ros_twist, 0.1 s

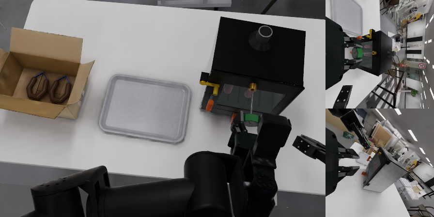R 398 -264 198, 50 80 -34, 41 -56 -72, 25. L 417 -133 234, 86 -3 -50, -3 -100 0, 39. Camera 153 21 894, 37 6 -93, 17 -99 0

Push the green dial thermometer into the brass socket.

right_twist: {linear: {x: 0.000, y: 0.000, z: 0.000}, angular: {x: 0.00, y: 0.00, z: 0.00}}
right_gripper: {position: 0.026}
left_twist: {linear: {x: 0.038, y: 0.000, z: 0.005}, angular: {x: 0.00, y: 0.00, z: 0.00}}
left_gripper: {position: 0.032}
